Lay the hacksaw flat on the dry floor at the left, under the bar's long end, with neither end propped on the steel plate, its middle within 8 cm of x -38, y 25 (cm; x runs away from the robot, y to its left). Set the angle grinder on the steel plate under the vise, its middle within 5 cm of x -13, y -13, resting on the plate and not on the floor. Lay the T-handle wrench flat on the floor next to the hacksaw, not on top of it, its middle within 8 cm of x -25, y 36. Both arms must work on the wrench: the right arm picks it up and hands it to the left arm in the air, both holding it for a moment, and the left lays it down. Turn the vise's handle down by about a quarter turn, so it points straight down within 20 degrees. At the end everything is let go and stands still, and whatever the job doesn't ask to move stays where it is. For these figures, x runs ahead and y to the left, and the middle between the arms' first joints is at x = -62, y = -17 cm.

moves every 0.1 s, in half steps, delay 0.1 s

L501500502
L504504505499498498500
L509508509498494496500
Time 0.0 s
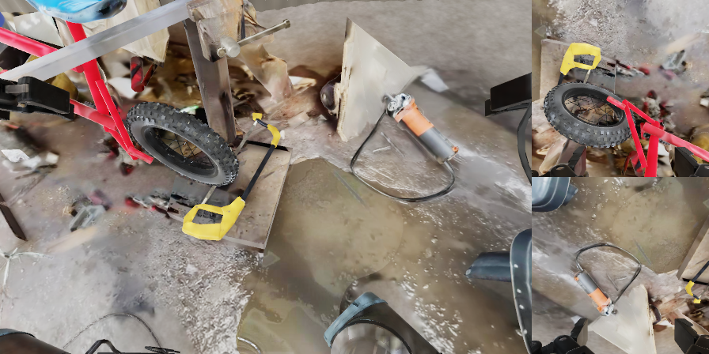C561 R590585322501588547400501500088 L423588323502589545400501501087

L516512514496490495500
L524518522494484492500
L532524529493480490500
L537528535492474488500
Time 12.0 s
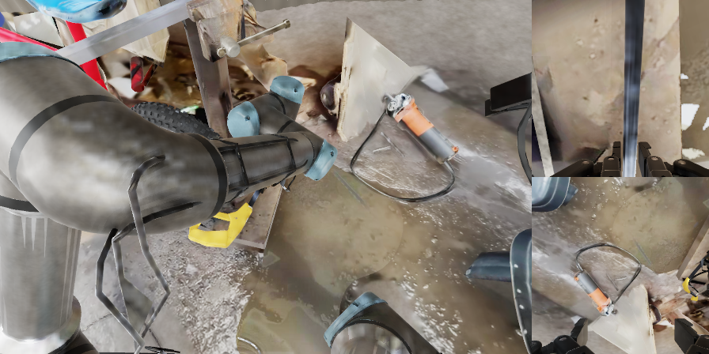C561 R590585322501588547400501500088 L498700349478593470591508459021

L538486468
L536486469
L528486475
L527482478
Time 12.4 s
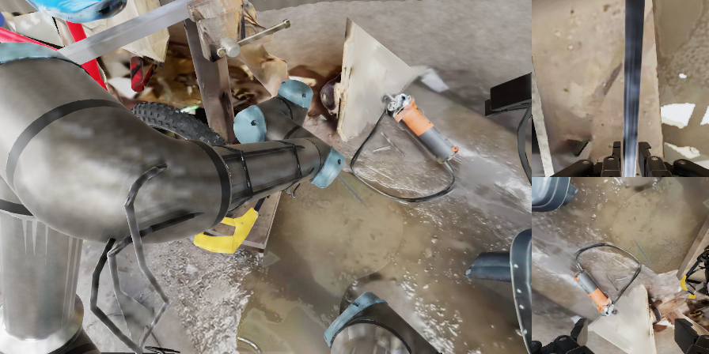C561 R590585322501588547400501500088 L502699345478593470591508459021

L527478478
L529474477
L528468475
L528464475
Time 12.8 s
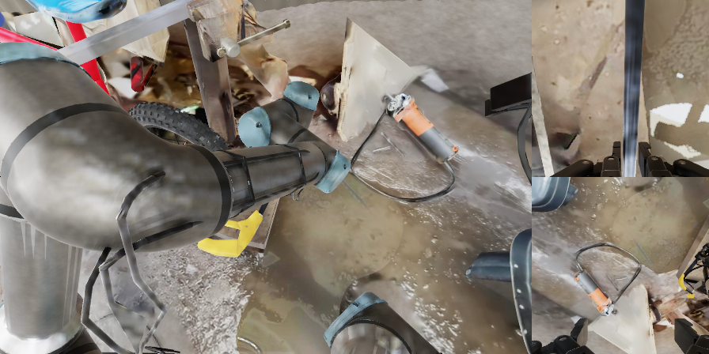C561 R590585322501588547400501500088 L505697343478593470591508459021

L526462476
L526460476
L524460477
L518468482
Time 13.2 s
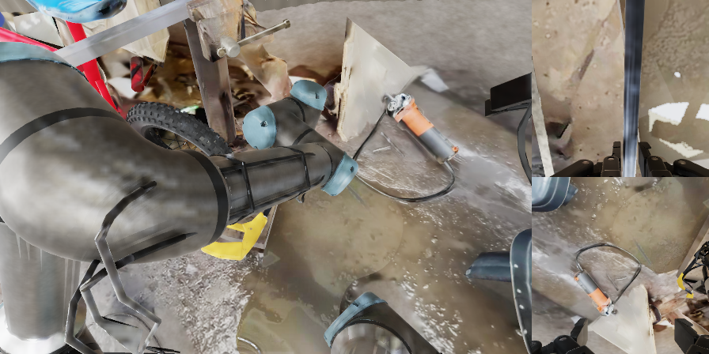C561 R590585322501588547400501500088 L508693340478593470591508459021

L514476487
L508484494
L505490496
L504492498
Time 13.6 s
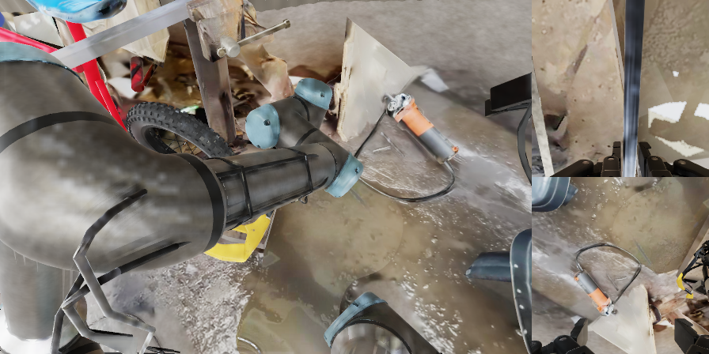C561 R590585322501588547400501500088 L510691339478593470591508459021

L502494499
L502494499
hold
hold
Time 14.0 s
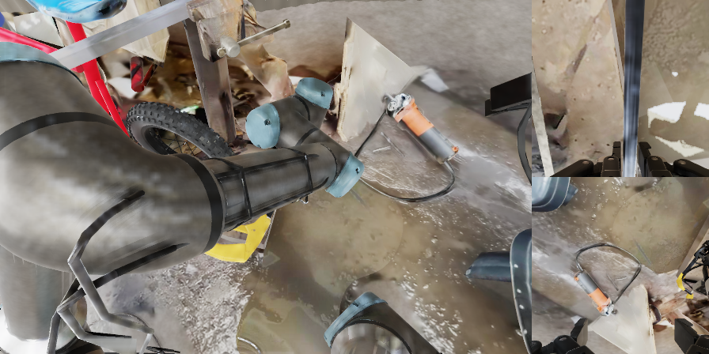C561 R590585322501588547400501500088 L510690338479593470591508459021

hold
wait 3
L502502490502498499490
L509502460502494499490
L519502415504486498490
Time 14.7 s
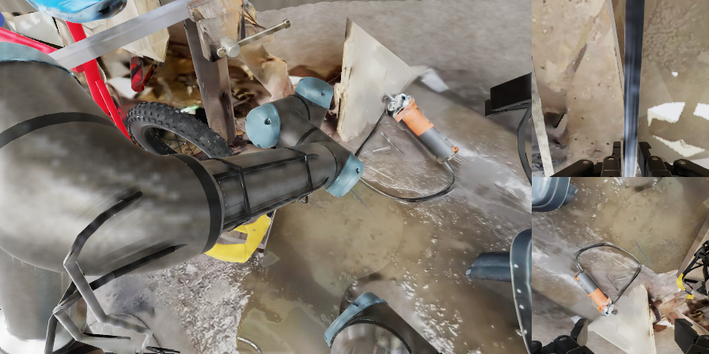C561 R590585322501588547400501500088 L510690338479593471591508459021

L525500365505476497490
L523502315505466497490
L516502277504460498490
L498504250502454499490
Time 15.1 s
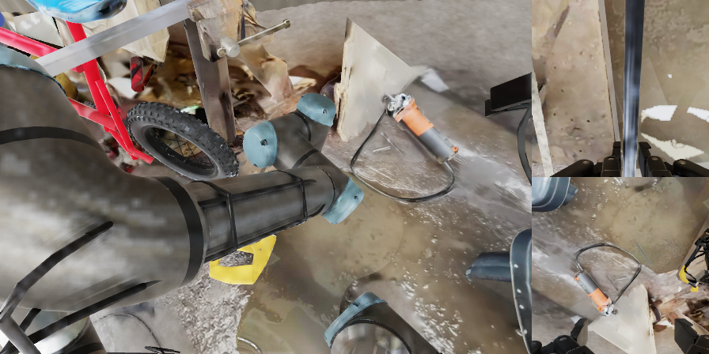C561 R590585322501588547400501500088 L513690321483594470595508469021

L478508241500454500490
L476506300500464500490
L463508311498466501490
L454508329496468502490
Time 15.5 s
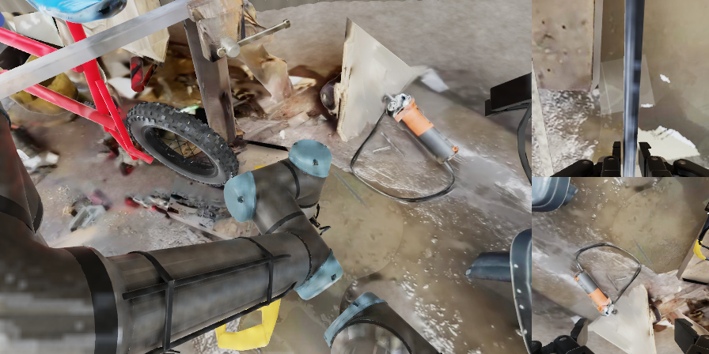C561 R590585322501588547400501500088 L511690293488594468599508486021

L451510344496470502490
L455508375496476502490
L466506416498484501490
L478504451498490501490
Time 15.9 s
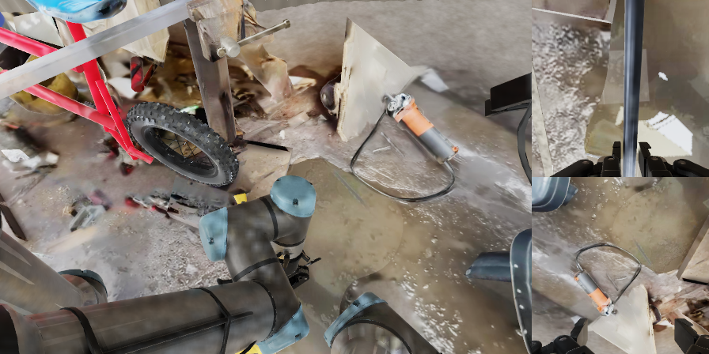C561 R590585322501588547400501500088 L506691275491594466600508498021

L490502474
L494502487
L497500495
hold
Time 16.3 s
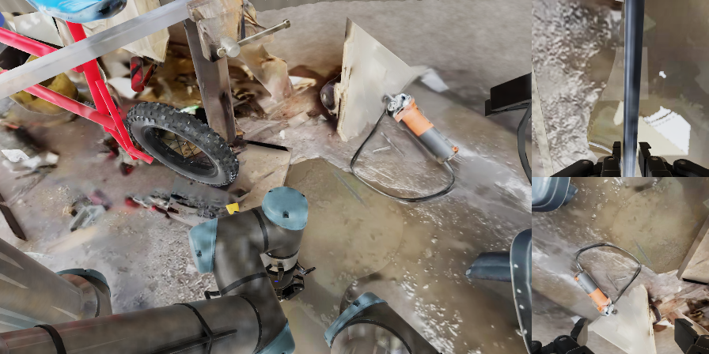C561 R590585322501588547400501500088 L505692272492593465600509500021

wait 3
L498502505
L487502520500494500490
L471506541500484500490
L447508568500472500490
L420512592501462502490
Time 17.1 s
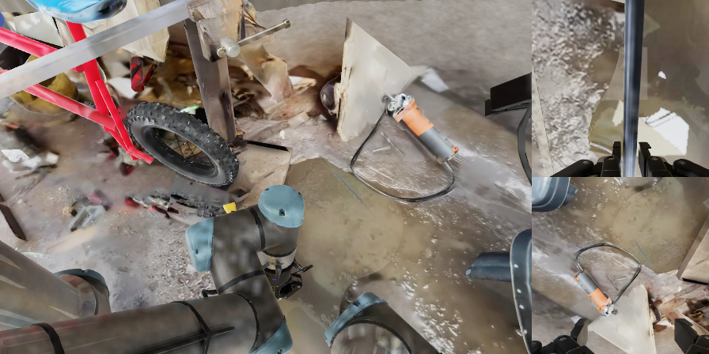C561 R590585322501588547400501500088 L503692275494593465600508504021

L392516611501450502490
L362518623502440504490
L333522628500432504490
L306522623500426504490
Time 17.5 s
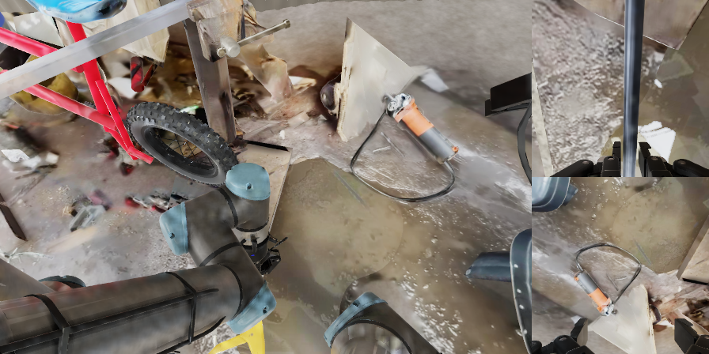C561 R590585322501588547400501500088 L490693288500594465596509525021

L282524613500420504490
L263524598500416504490
L312520567499436503490
L305520548499434503490
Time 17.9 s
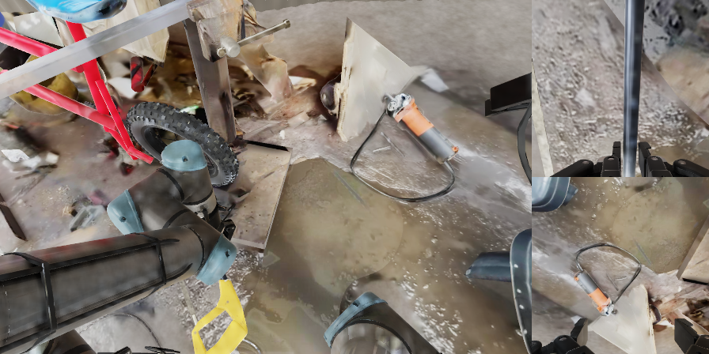C561 R590585322501588547400501500088 L464696302510594466583510555021

L298520529497434504490
L282520515497428504490
L272522498497424504490
L277522480497424504490
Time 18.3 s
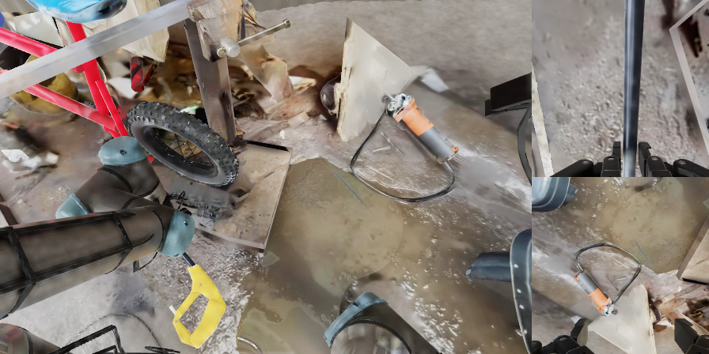C561 R590585322501588547400501500088 L440698306518594470564512576021

L291520464497428504490
L313518453497436504490
L342516450497444504490
L374512452499456503490
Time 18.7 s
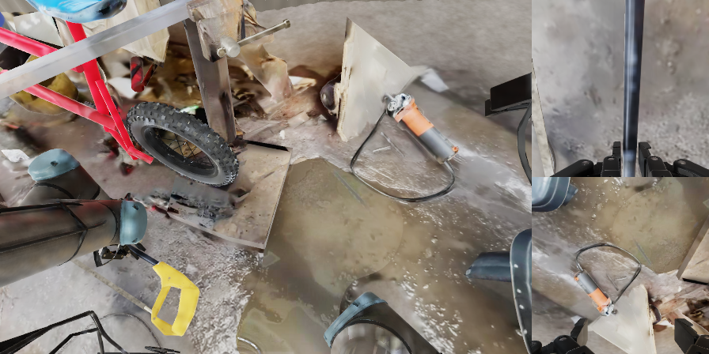C561 R590585322501588547400501500088 L416700302525594475540513591021

L410510462498468501490
L442506473498480501490
L465504484498488501490
L482504491
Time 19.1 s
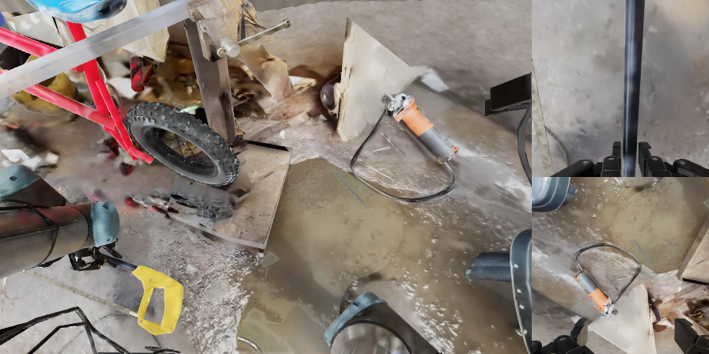C561 R590585322501588547400501500088 L406701298528594478528514595021

L491502495
L496502495
L496502497
hold
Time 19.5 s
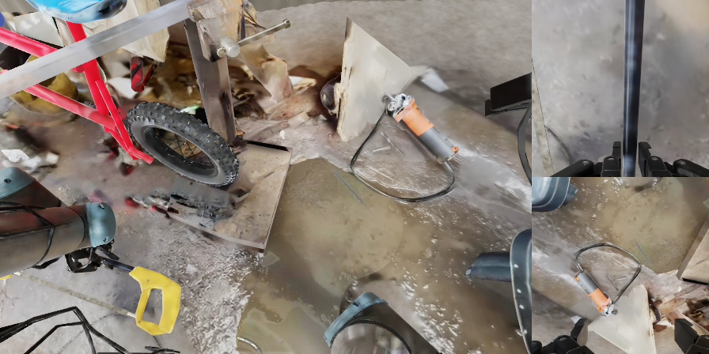C561 R590585322501588547400501500088 L405701297528594478526514595021

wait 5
L501508502
L501518502
L501526502
L501532502
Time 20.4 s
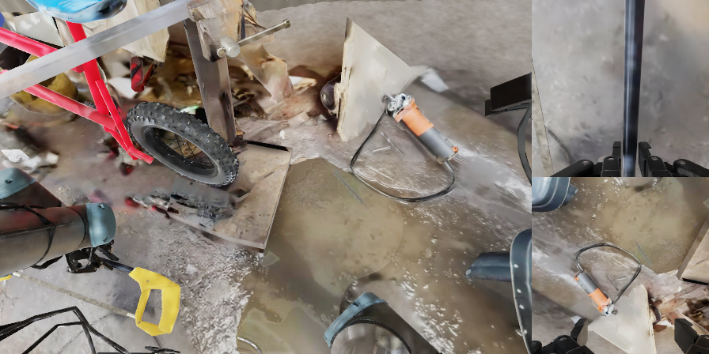C561 R590585322501588547400501500088 L404703297528594478526514595021

L502532499
L502532499
L502530499
L502528499
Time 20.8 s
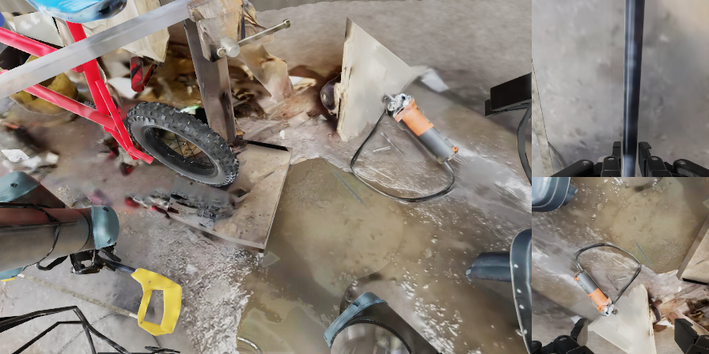C561 R590585322501588547400501500088 L404707297528594478526514595021

L502522499502500499536
L502516499502500499536
L502510499500500500536
L502506499500500500536
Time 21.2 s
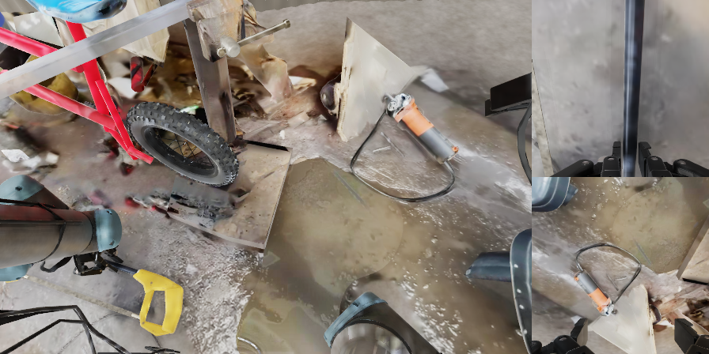C561 R590585322501588547400501500088 L405709297528594479526514595026

L499492498500500500530
L496478502500500500514
L495466503
L494458505
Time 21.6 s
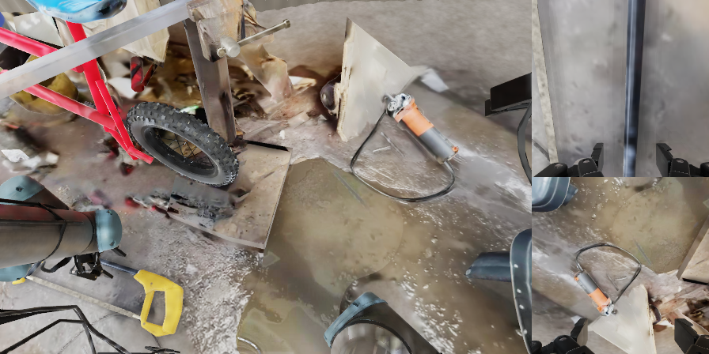C561 R590585322501588547400501500088 L405708297528594478526514595056

L494454505
L494452505
L494452505
L492452506
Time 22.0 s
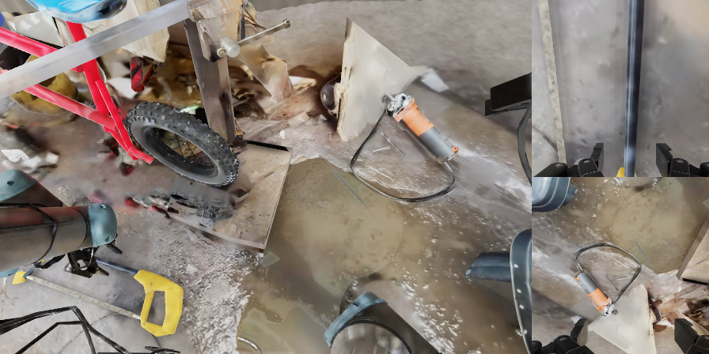C561 R590585322501588547400501500088 L404703298528594478526514595056

L494462505
L495474503
L496484502
L498490501
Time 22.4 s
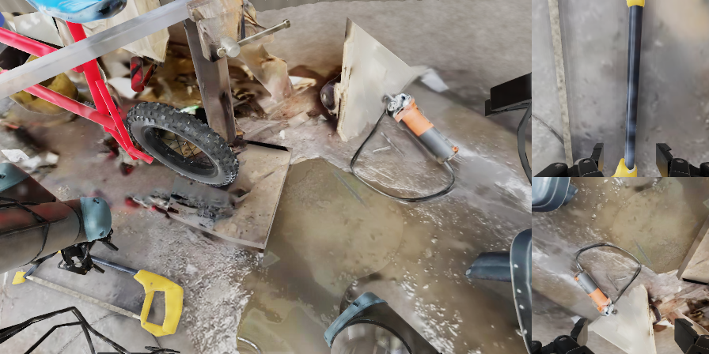C561 R590585322501588547400501500088 L403699298528594478526514595056

L498494501
hold
hold
hold
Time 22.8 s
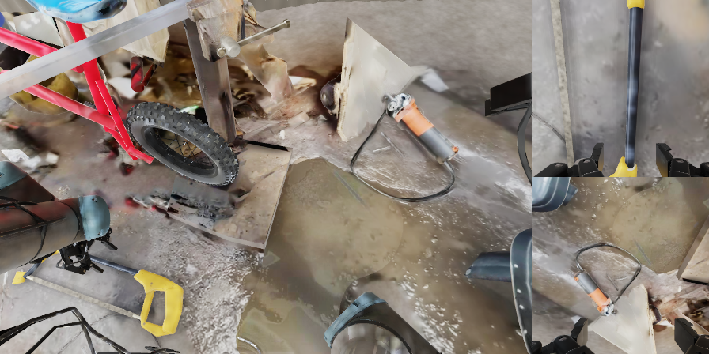C561 R590585322501588547400501500088 L403698298528594479526514595056

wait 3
R504500505
R513504518498496501500
R527508538496494502500
R547516564495488503500
R565528593493484504500
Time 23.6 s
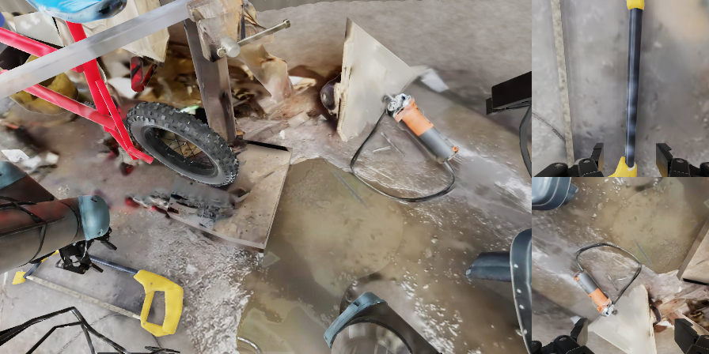C561 R592586324500589546400501499088 L403698298528594479526514595056

R583544620489478505500
R595564645488474508500
R607590668486472509500
R611620686486468509500
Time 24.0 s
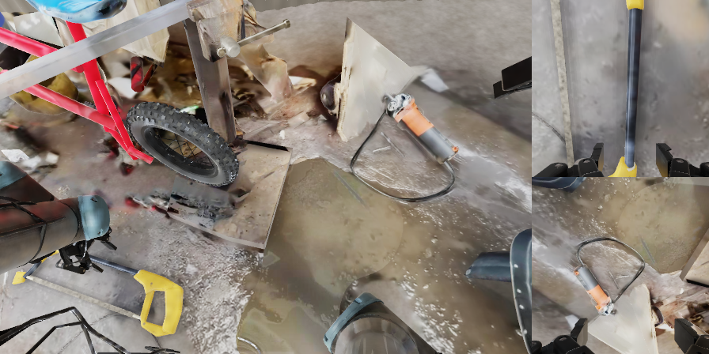C561 R603591339494591541401498490088 L403698299528594479526514595056

R613650699486466509500
R585626656490474507500
R582650658488472508500
R574676662489472510500
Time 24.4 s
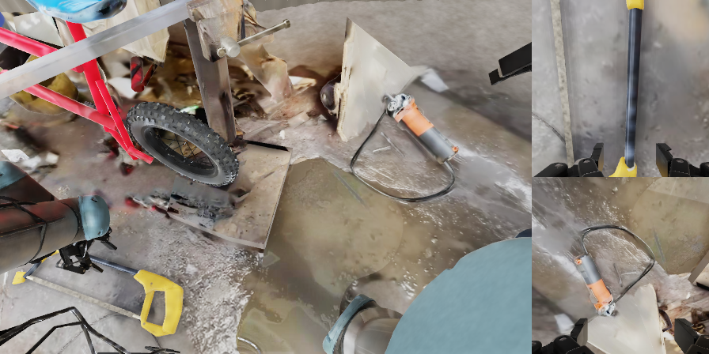C561 R615607360486593535403494478088 L403698299528594479526514595056

R557646626490478507500
R555676636491474509500
R549702636491474509500
R536666609493478508500
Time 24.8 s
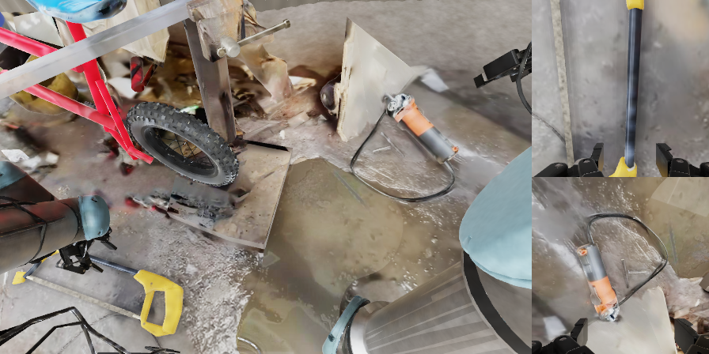C561 R622627377479593529406489468088 L403698299528594479526514595056

R532692611491476509500
R523710607491476509500
R518728605491474509500
R510684580492480506500
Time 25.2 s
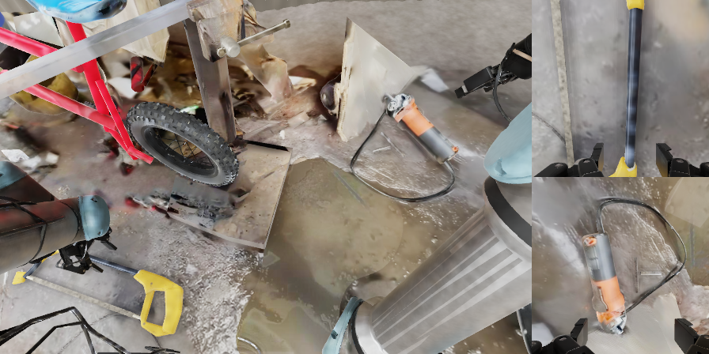C561 R626650390473593523410484460088 L403698298528594479526514595056

R503680570494482505500
R499664558494484505500
R497650548495486504500
R496620538495488504500
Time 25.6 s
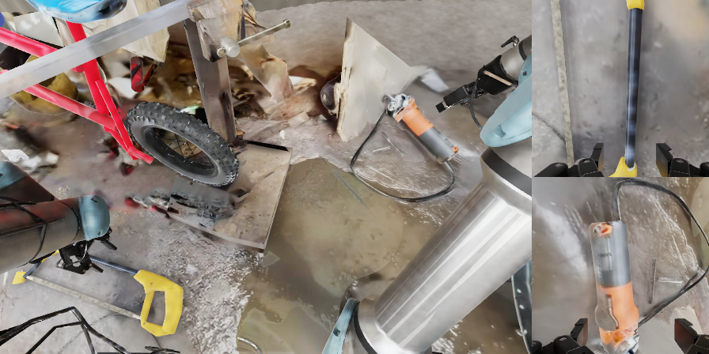C561 R627671398469593518414481454088 L403698298528594479526514595056

R496582524497492504500
R496550515
R497526508
R498514505
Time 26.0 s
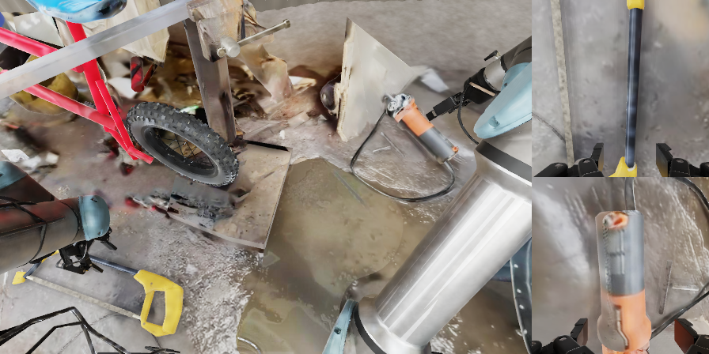C561 R627681401467593516415479451088 L403698298528594479526514595056

R499506503
hold
hold
hold
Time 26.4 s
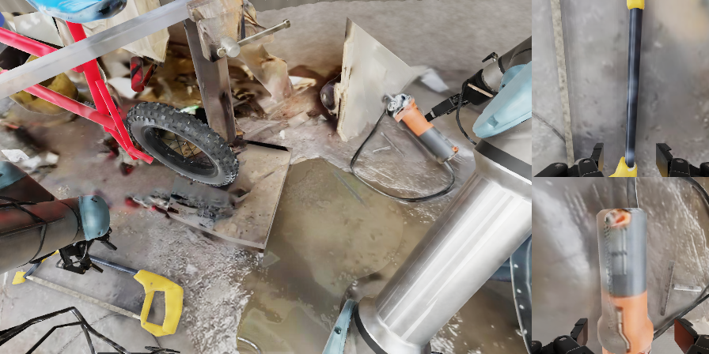C561 R627682401467593516416479451088 L403698298528594479526514595056

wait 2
R500510500
R497520499500498500500
R497530499
R495540498
R495544498500496500500
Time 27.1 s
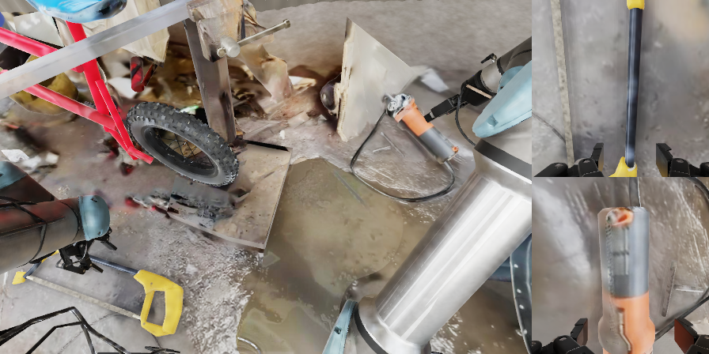C561 R627684402467593516416479450088 L403698298528594479526514595056

R493544499
R491546500
R489546501
R487544502
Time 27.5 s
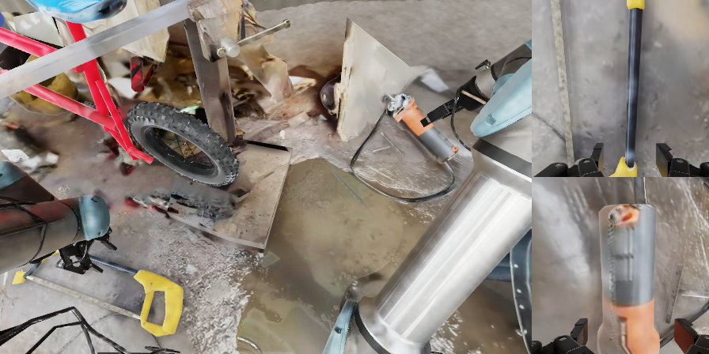C561 R626689402467593516416479449088 L403698298528594479526514595056

R487544504
R487544504
R485544505
R485544505
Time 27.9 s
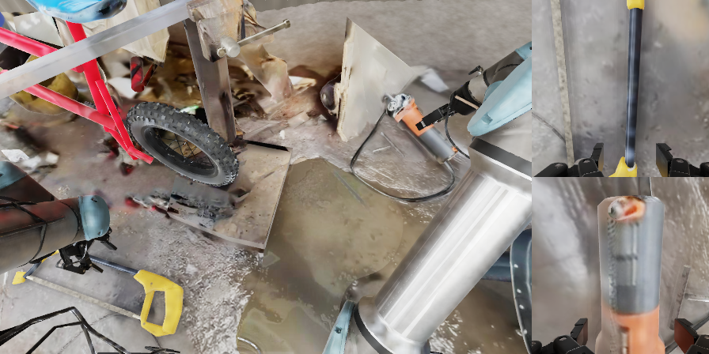C561 R624694403467593516417479449088 L403698298528594479526514595056

R484544503
R487534502500500500460
R489526501500500500460
R494518501500500500460
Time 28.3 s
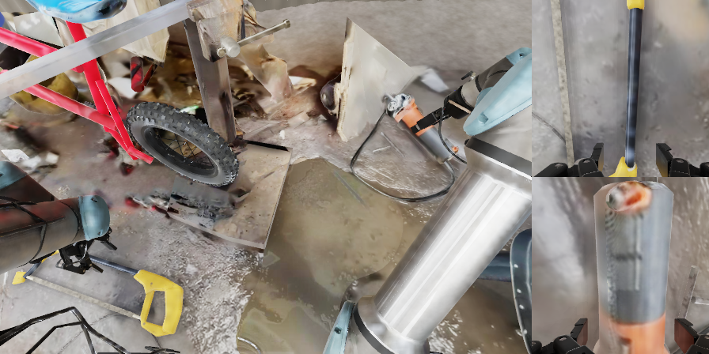C561 R623698403467593516417480449088 L403698298528594479526514595056

R496512500
R497508499498500501460
R496502495498500501460
R493494486498500501460
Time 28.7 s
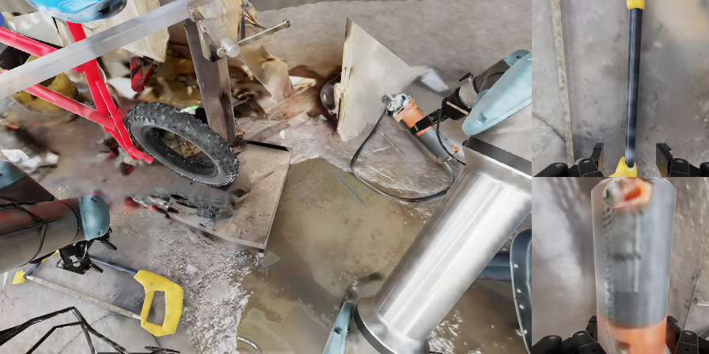C561 R622699403467593516417480449067 L403698298528594479526514595056

R489488478498502501460
R485484469
R486476467500506500490
R488472466502508499490
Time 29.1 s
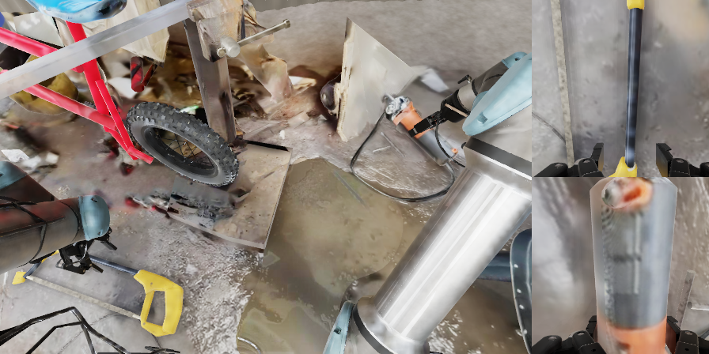C561 R621699400467593515417478449067 L403698298528594479526514595056

R489474463502510499490
R488474461502510499490
R488476461502510499490
R488476461502510499490
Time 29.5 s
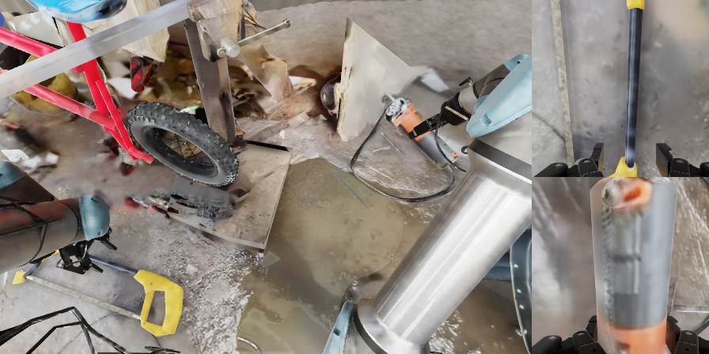C561 R619697396467593516415479452067 L403698298528594479526514595056

R488476461502510499490
R488476461502510499490
R488476461502510499490
R488476461502512499490
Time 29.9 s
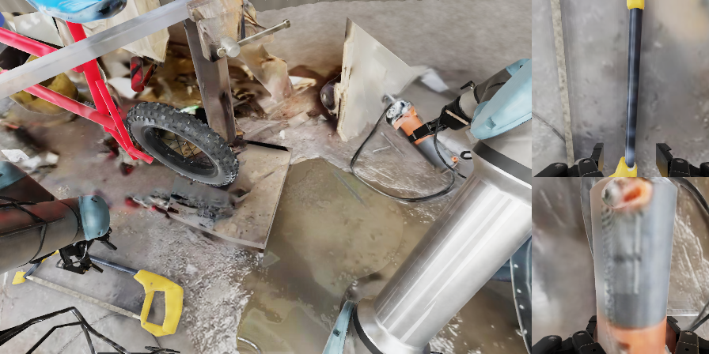C561 R617695391468593518413479456067 L403698298528594479526514595056

R488476461502512499490
R488476461500514500490
R488474461500516500490
R489472463500520500490
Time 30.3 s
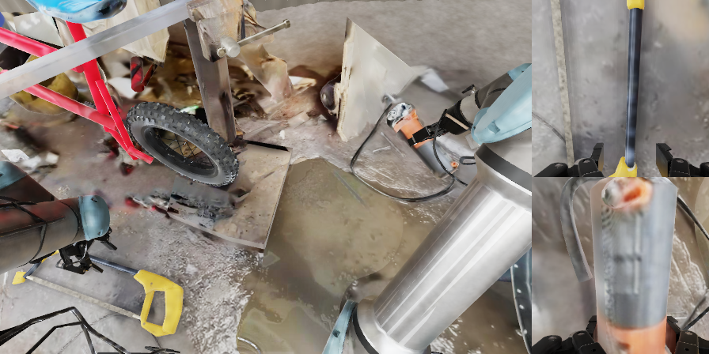C561 R615693386469593519411479460067 L403698298528594479526514595056

R490470465502524499490
R490466467502528499490
R491464469502532499490
R490462469502536499490
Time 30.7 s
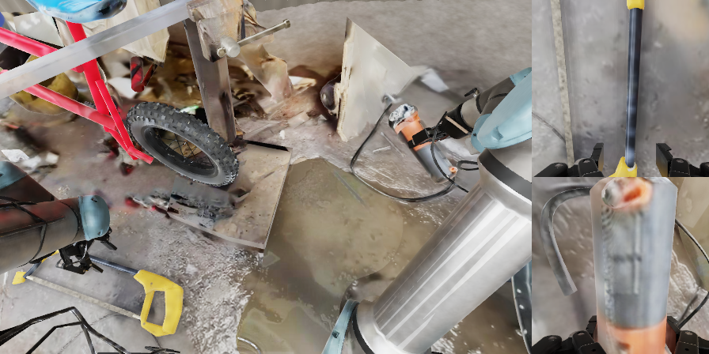C561 R614690382471593522407479469067 L403698298528594479526514595056

R490462471502538499490
R492462470502540499490
R492460470502542499490
R493460472502542499490
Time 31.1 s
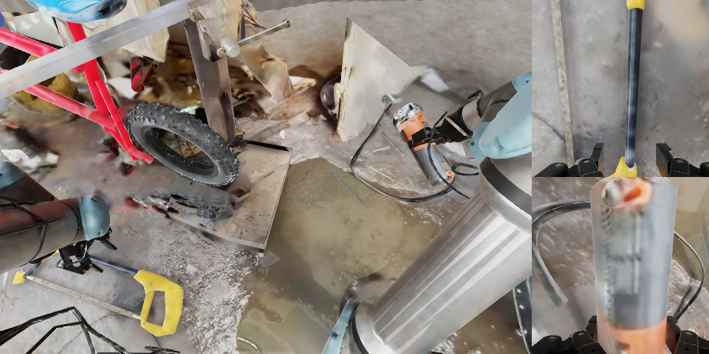C561 R612686378475593527404479484067 L403698298528594479526514595056

R493460472502542499490
R493460472502540499490
R493462472502540499490
R494470478500530500490
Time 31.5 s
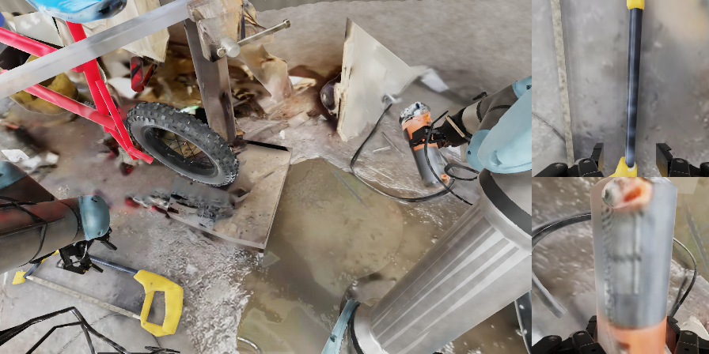C561 R611682375480593530402479501067 L403698298528594479526514595056

R496478487500522500490
R498484492500512500490
R499490498502506499490
R500492500
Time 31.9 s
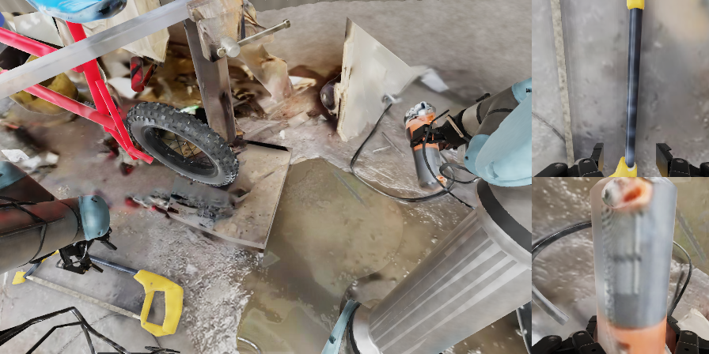C561 R611680373483593532403479509067 L403698298528594479526514595056

R501494502
R501494502
R501496502
hold
